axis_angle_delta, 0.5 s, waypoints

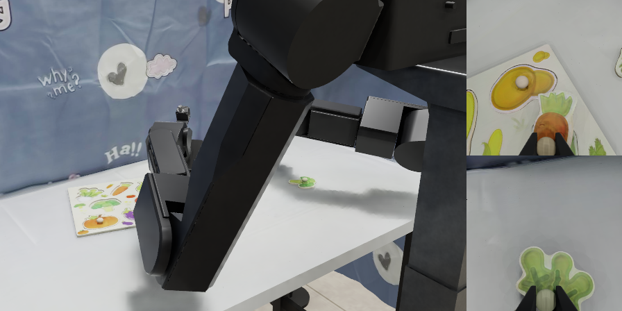R 559 -205 57, 72 -13 -68, -18 -98 1, 13. L 506 48 55, 52 -50 -69, -70 -71 -1, 12. Camera -411 609 510, 74 -56 -37, -60 -80 0

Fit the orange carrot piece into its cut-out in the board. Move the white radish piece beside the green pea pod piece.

right position: -6.8 7.3 -0.3; rotation: 0.35 0.86 -0.37 0.9; gripper: 0.0
left position: 6.7 8.0 -0.6; rotation: 0.33 0.73 0.60 1.5; gripper: 0.5
